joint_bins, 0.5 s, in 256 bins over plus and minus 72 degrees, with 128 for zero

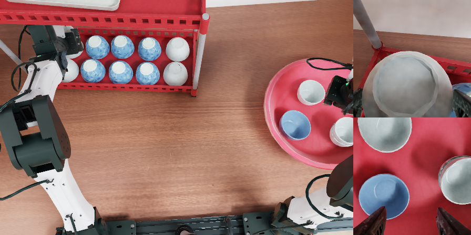R joints -29 99 85 -71 2 1, 295 -412 167, 7 -8 -99, -49 -87 4, 45. L joints 11 125 91 -2 2 3, 593 356 116, 78 10 -61, 12 -99 -1, 76. Camera 33 38 899, 33 -2 -95, -6 -100 0

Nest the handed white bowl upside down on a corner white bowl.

128 128 128 128 128 128 122 128 128 128 128 128 129 93
